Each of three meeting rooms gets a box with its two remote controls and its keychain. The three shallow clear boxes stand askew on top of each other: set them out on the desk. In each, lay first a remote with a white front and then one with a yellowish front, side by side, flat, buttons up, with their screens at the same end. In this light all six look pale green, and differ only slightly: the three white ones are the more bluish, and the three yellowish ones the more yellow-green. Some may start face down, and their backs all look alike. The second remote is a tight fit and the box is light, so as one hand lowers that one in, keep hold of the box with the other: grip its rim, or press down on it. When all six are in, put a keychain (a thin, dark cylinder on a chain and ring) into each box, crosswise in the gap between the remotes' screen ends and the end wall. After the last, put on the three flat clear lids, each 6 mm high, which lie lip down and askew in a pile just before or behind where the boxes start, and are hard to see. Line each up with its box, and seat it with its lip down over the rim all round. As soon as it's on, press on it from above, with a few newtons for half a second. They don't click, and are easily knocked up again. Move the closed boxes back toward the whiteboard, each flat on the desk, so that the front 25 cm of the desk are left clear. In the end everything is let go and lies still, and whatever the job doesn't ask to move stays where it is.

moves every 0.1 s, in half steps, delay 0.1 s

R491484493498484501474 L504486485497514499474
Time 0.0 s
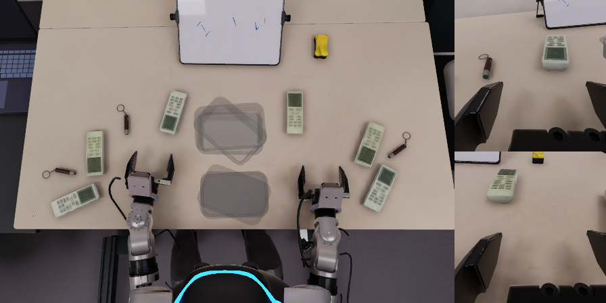C578 R559703284507528596599492495086e546685196 L450701294510521597599506488086e451690205

R481468486496470502474 L507472471497526499474
R477456482494460502485 L510458463495534498486
R475452483493460503500 L512454462494534496500
R474452485490460502500 L515450465492534497500
R470452487490460502500 L518450466490534498500
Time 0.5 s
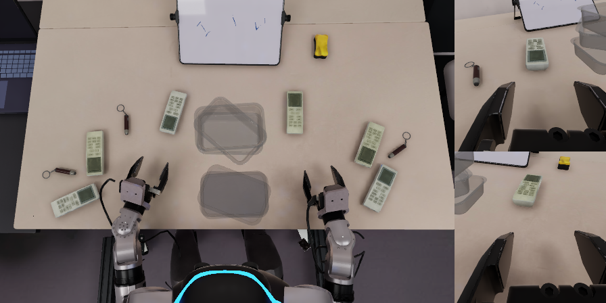C578 R554696281484531594598492519060e553680194 L452695288531524592594505467061e444686202

R468452488487462501500 L525450472487532501500
R466450491487462501500 L527452473484530503500
R463450494487462499500 L532454479483530505500
R462454497484462498500 L534454483481530506500
R460456498483464496500 L538458488480528509500
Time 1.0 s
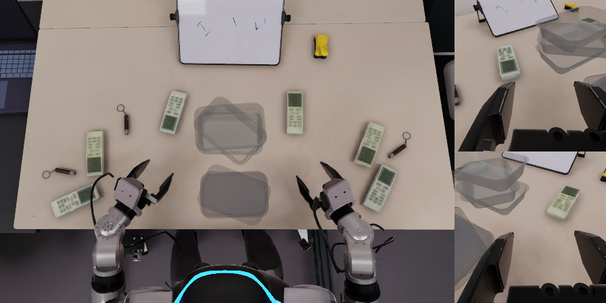C578 R545685279456539581586495550060e565674200 L459684282553534578582503443061e434680205

R459458500481466495500 L542462491476526510500
R458460503481466495500 L545468494475526513500
R458462503479466496500 L545474494473524514500
R478482501484480498500 L526492495480514509500
R496498500489494500500 L507506495486504502500
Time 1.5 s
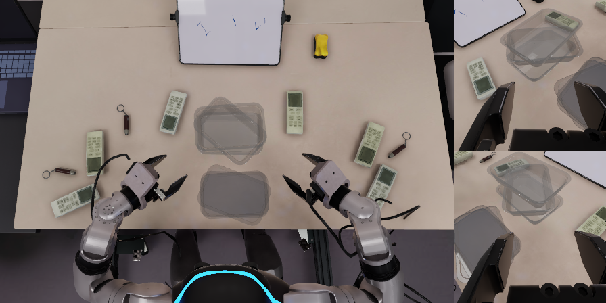C578 R534675280437550559568498573060e573665215 L470674281564549559567502425061e427673221

R507502501 L493508499493496499500
R508498503 L491500504
R509494505 L491498504
R509494505 L492496506
R509494505 L492496506
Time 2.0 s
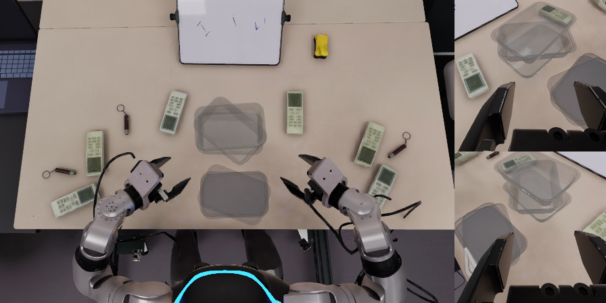C578 R534676279435552556566502575060e574664217 L471676280565552555566498425061e427672223

R506494504 L493496505
R503496503 L496496502
hold
hold
hold
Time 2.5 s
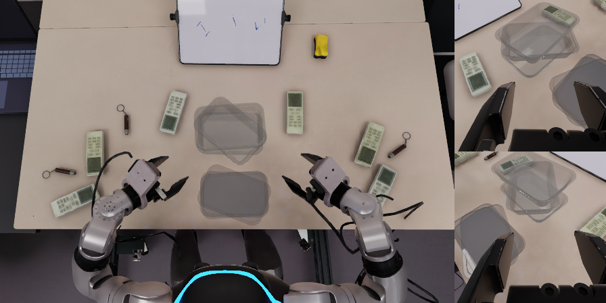C578 R534675280436552557567501574060e574664217 L470675281564552557567498426061e427672224

hold
L526506510501516508475
L552512523502530514475
L566522530502540521487
L567530528498540520500
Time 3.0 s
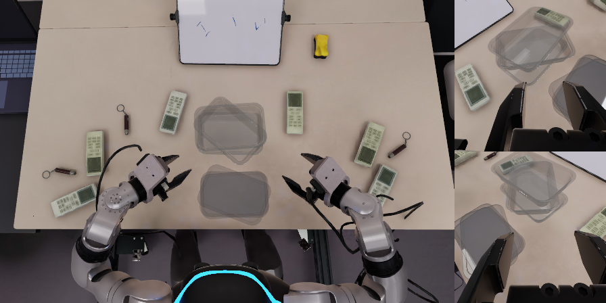C578 R534675280436552557567501574060e574664217 L476675283568553551558504419037e427669229

L564534527499540522500
L562534528499540522500
L540528517499526513500
L534526514499524513500
L534520514501524513500
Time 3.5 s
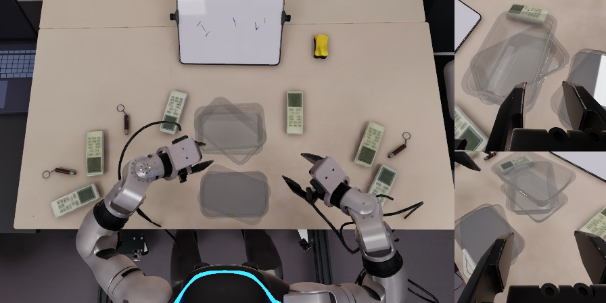C578 R534675280436552557567501574060e574664217 L488679289571562532533511406037e432663242

L538514518503526512500
L523514512501516508500
L520510511503514507500
L520506511503514507500
L523502512504514505500
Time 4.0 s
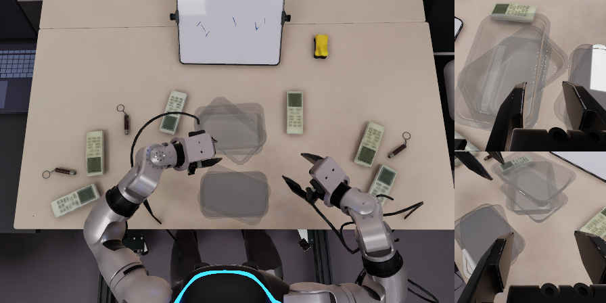C578 R534675280436552557567501574060e574664217 L494682291571567522518513402037e436661248

L517504510502512506500
L517502508502512506500
L517500510504512505500
L517500510504512505500
L514500507503508503500
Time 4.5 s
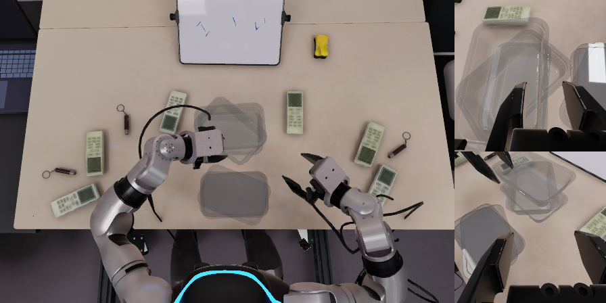C578 R534675280436552557567501574060e574664217 L498683293570570516509514401037e439660251

L509496505503504503500
L505496502
L505494502
L505494502
L505494502
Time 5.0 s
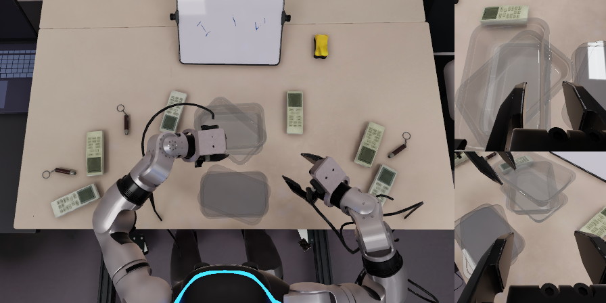C578 R534675280436552557567501574060e574664217 L499684294569571515507515401037e440660252

L504494500
L503496501
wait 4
L502512499
L502524499
L500530500
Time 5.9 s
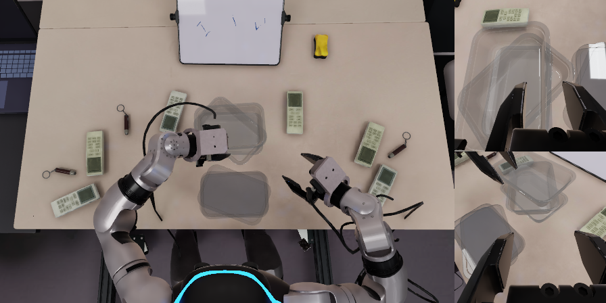C578 R534675280436552557567501574060e574664217 L499683294569570516506516401037e441660252

L498524501
L498520501
L500520500499500498500
L500522500
L500522500
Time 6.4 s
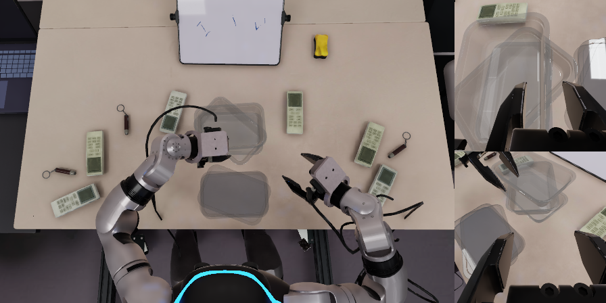C578 R534675280436552557567501574060e574664217 L500688294570570515506516401037e441662252

L499522498
L499520498
L499514498
L497508499
L497506499
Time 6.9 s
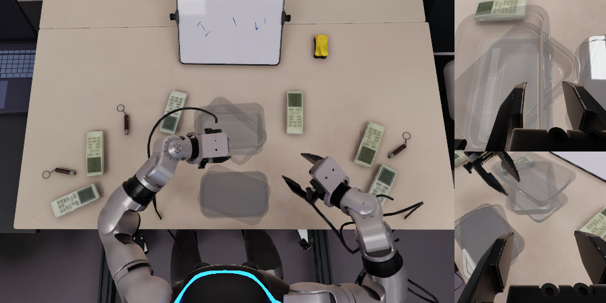C578 R534675280436552557567501574060e574664217 L500690294570570516506516402037e441664251

L497506499
L497506499
hold
hold
hold
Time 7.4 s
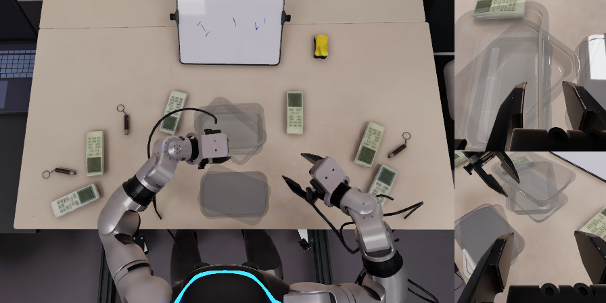C578 R534675280436552557567501574060e574664217 L500691294570570515506516401037e441664251

hold
R500500500500500500476 L500500500500502500464
R500500500500500500476 L500500500500502500464
R500500500500500500487 L500500500501500502479
hold
hold
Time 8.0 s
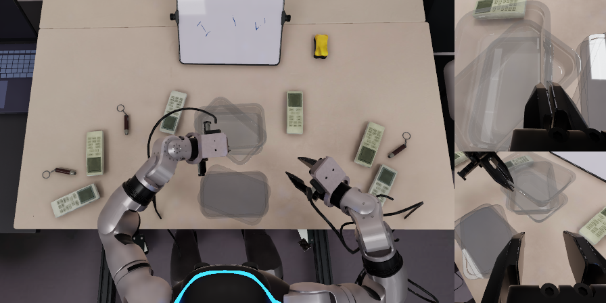C578 R534675280436552557567501574037e574664217 L500691294570570516506516402003e441664251

hold
hold
L500478500
L500456500
R485500500499500498500 L475450487499498498498
R470500500498500494500 L452454475500496496498
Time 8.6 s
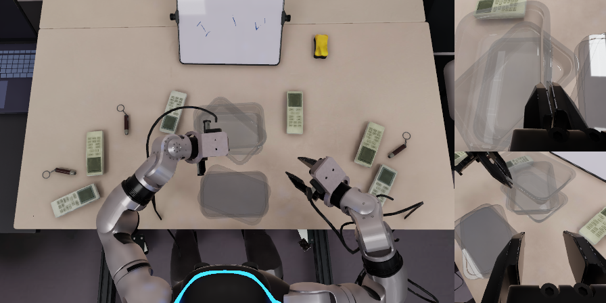C578 R534675280436552557567501574037e574664217 L498688293568572515506516401003e440662251

R468502496496498495500 L457468475502496495498
R467510495493498494500 L459484470501498493498
R463512496493500494500 L449498468501496493498
R455510498495500493500 L437502466504494494498
R455518498492500491500e483502547 L442500466506496493498
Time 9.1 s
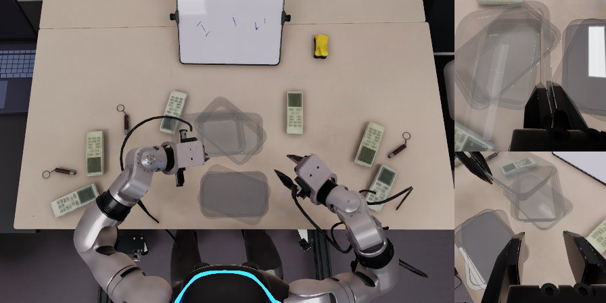C578 R527673281438554558567498574037e571665225 L485686287568572517511514402003e431660242

R457520501493500488500e483496547 L442504466506494493498
R454522500490498491500 L443504468507494495498
R450522506492498492500 L441508469507494495498
R453526507492500491500 L442510471508494494498
R454526509493500488500e491478534 L440514472507492495498
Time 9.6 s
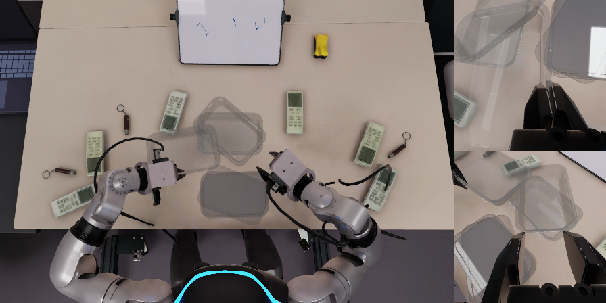C578 R518675284443559557568495573037e566666237 L471691278567571521516513402003e422659227

R448528511493498488500e493470534 L440514476507490497498
R444528518495500489500 L440518476507490497498
R438532518494500492500 L438518477508490499498
R438538523493500490500 L441522480508492499498
R444536526497500488500e459488542 L447524484509492500498
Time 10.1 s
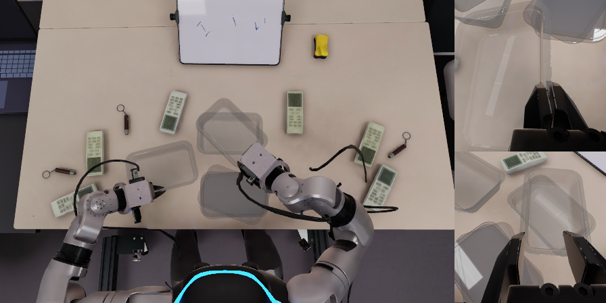C578 R506680288448565556567491573037e561663246 L457698269567570525523512404003e419657214

R452532530499500487500e463486536 L456524484507492501498
R471524523500502491500 L468516488505494502498
R473522518499500494500 L481514495
R475514517502500495500 L489516500
R473510518504500494500 L491520500
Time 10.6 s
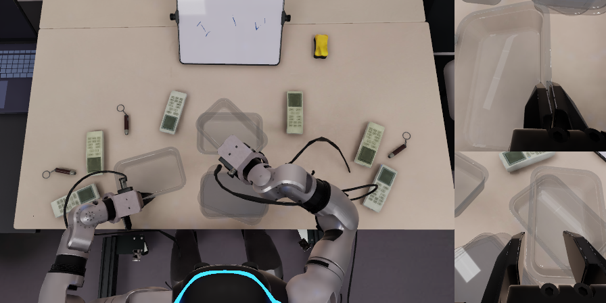C578 R498687292453570554567488573037e554662252 L450703267565570530527516405003e419658209

R483504512 L494514496
R487502510e493490509 L496512495
R485500511e493488509 L498512494
R481502511504498498500 L497514497
R481504511 L497514497
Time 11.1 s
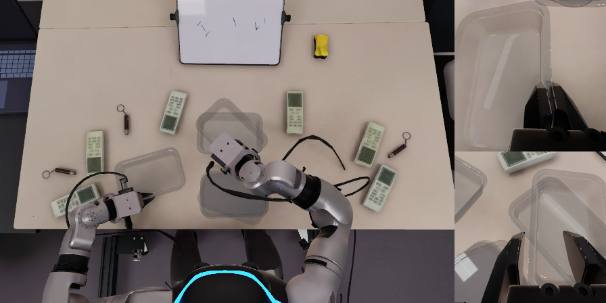C578 R495689294455571555567486573037e550661254 L450705267565570530527517405003e420660210

R479502511 L497514497
R483500512504498498500 L496512495
R488496507 L496510495
R491494504 L498508494
R492492501 L497508493
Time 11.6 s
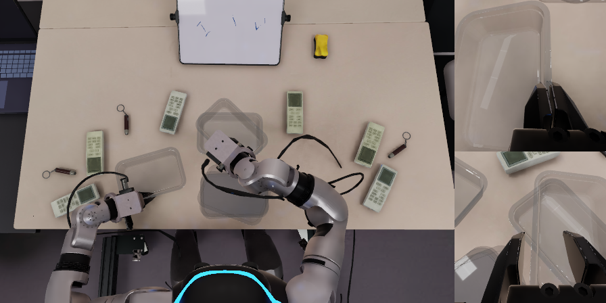C578 R493691296456572554566485573037e548661255 L450707267565570531526518405003e420661210

R493492503 L497506493
R490492502 L497506493
R494494502 L497506493
R496496502 L498504494
L498504496
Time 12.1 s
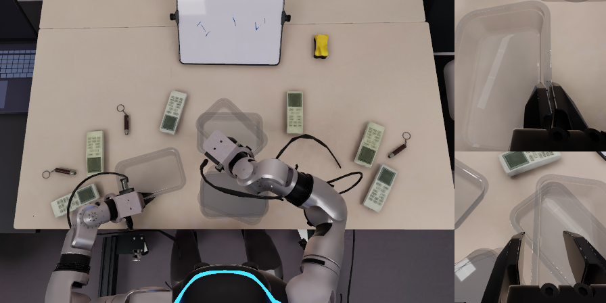C578 R493690296456571555566484574037e548661255 L450707267565569532527518405003e420661210

L498504496
L498504496
L498504496
L499502498
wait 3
R499514498500502500500
R499526498500506500500
R501534497500508500500
R502532499500506500500
R502526499500506500500
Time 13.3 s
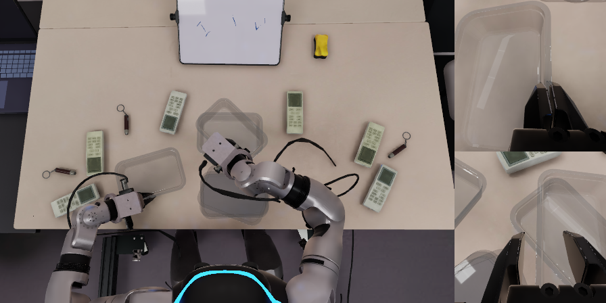C578 R492693296457570556568484572037e547663255 L450707267565569532527518405003e420661210

R502518499
R504516498
R504518498499504498500
R503522497
R504522498499506498500
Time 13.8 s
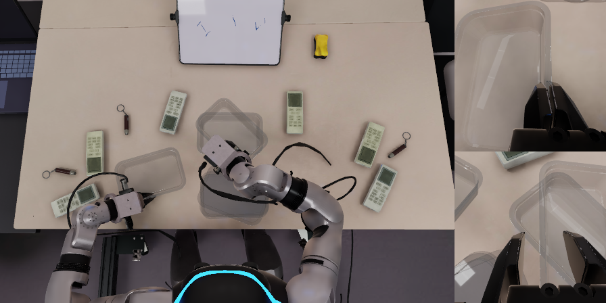C578 R492697296458570558569484570037e547665253 L450707267565569532527518405003e420661210

R504518498
R504512498
R504508498
R504508498
R504508498
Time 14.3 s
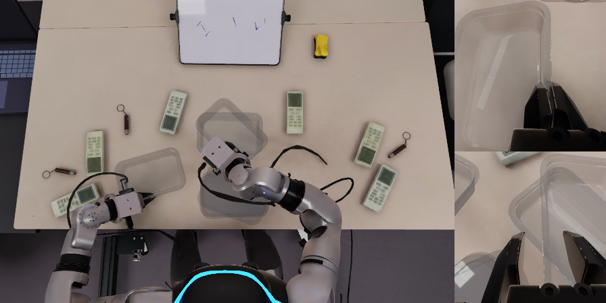C578 R492698296459570559570483569037e547666253 L450707267565569532527518405003e420661210

R504508498
R502504499
hold
hold
hold
R499500498500500500463 L499502498498500501540
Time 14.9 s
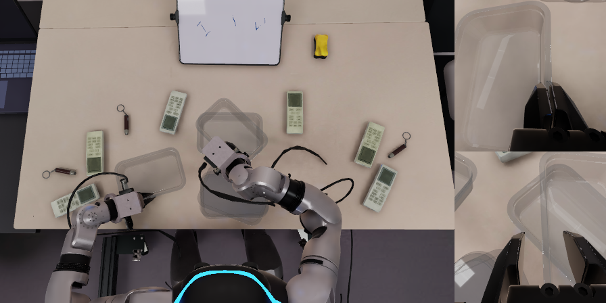C578 R492699296460570559571483569037e547667253 L450707267565569532527518405003e420661210

R499500498500500500463 L499502498498500501540
R500500500500500500478 L503492507506502499536
L504488514510502498516
L503488512508502499505
L500492509
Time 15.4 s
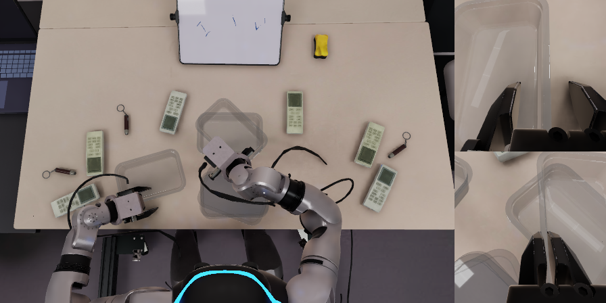C578 R492699296461570559571483568003e547667253 L450708265565570529527514405049e420661209

L500496504
L500496504
R499486498 L499476503
R499472498 L501456502
R503458497 L504442500
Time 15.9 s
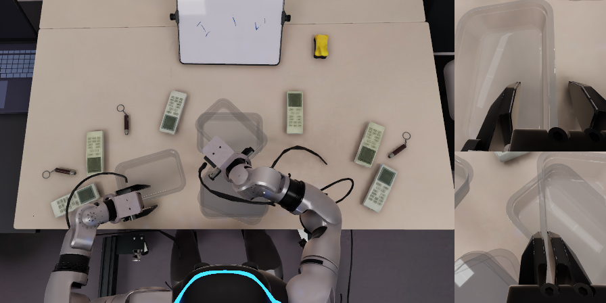C578 R492699296460571558571483569003e547666253 L449706266564570530527517405049e420660209

R506450498 L507436501
R528454484500498504498 L505456502
R550460470500494504498 L505474502501498497500
R561462460501492506498 L503488501
R535472470501494506498 L502494499
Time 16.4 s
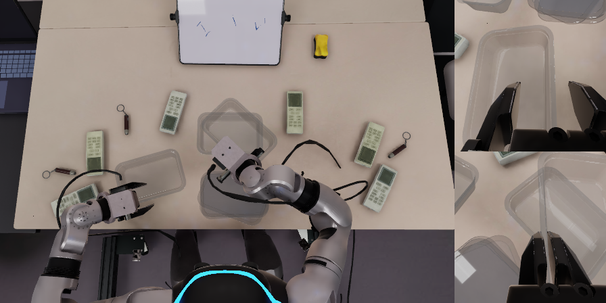C578 R499691292459571557570484570003e552663251 L450697267564570531527517405049e419654209

R537480469501492506498
R548488466501492506498
R570490461502492504498
R542486477506494504498
R546490480508494503498
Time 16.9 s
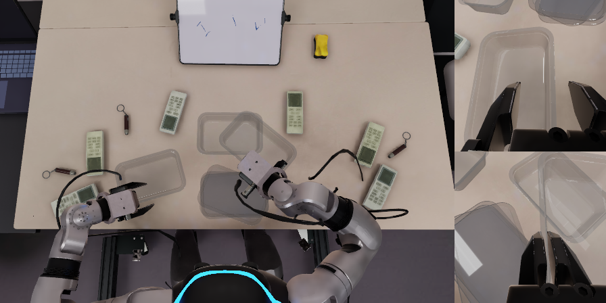C578 R510689283453571552566489575003e565661241 L450696267564570531527517405049e419653208

R554498474506492504498
R576500474510494502498
R545492487510492502498
R545492494512490502498
R554500490510488502498
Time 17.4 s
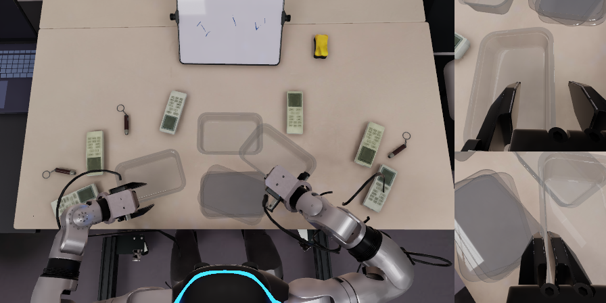C578 R522691276448570549561491578003e575657225 L450696267565570531528517405049e419653208

R575512483511488500498
R548496499515490500498
R550496505516488497498e505468461
R559506496511486495498e502474464
R578522484508484492498
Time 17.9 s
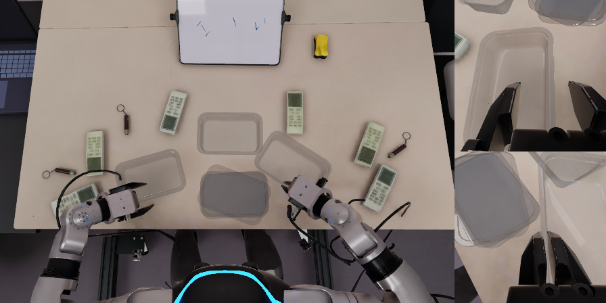C578 R533695271443568546555491583003e578650212 L450696267565570531528517405049e419653208

R553508497511488495498
R553512497510488493498
R552520490506488493498
R557526486503488492498
R549522487501490493498
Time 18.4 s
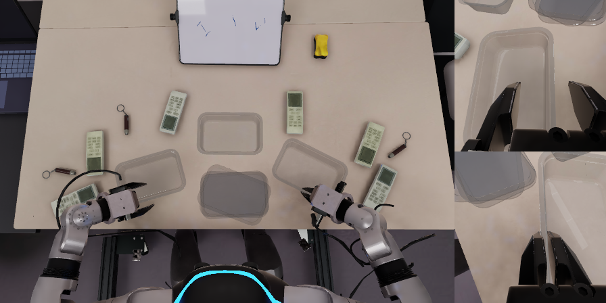C578 R545699268440568542546486588003e577649206 L450696267565570531528517405049e419653208

R539522485499492494498
R528522490500496496498
R517522495
R511522495
R508518494
